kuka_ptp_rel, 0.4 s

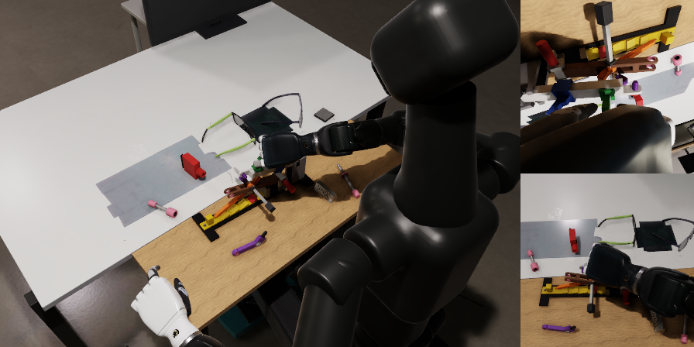R joints -57 -24 57 -23 -71 1 46, 433 43 151, 49 15 -86, 13 96 24, 23, tips -31 86 170, -32 133 176, -33 99 117, -52 101 114, -69 103 109. L joints 37 46 22 -36 8 8 10, 277 397 164, 78 -39 -48, 62 45 64, 38, tips -8 83 174, -7 140 185, 6 98 122, 25 101 123, 44 103 122. Camera -267 552 1054, 55 -39 -74, -58 -81 0

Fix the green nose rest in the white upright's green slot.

R: PTP_REL {A1 4.73, A2 0.43, A3 -1.21, A4 0.65, A5 -4.24, A6 3.80, A7 -5.03}
R: GRIP(29.4)
L: GRIP(42.1)
